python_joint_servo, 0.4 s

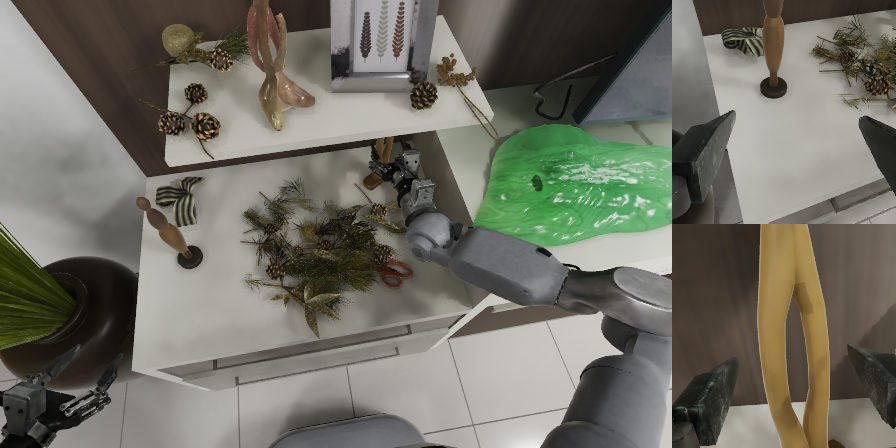R joints 0 38 -56 92 75 13 39, 730 -219 177, 99 8 -14, 8 -100 0, 75. L joints -18 52 74 -132 -70 -3 28, 298 393 238, 85 -31 -43, -34 -94 0, 80. Camera 126 0 902, 48 -7 -88, -15 -99 0
right.servo_j([-0.005, 0.667, -0.977, 1.607, 1.308, 0.233, 0.684])
right.gripper.move(0.075)
left.servo_j([-0.306, 0.904, 1.283, -2.308, -1.214, -0.045, 0.486])
left.gripper.move(0.080)

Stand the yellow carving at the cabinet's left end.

right.servo_j([-0.013, 0.759, -0.929, 1.445, 1.304, 0.222, 0.607])
right.gripper.move(0.071)
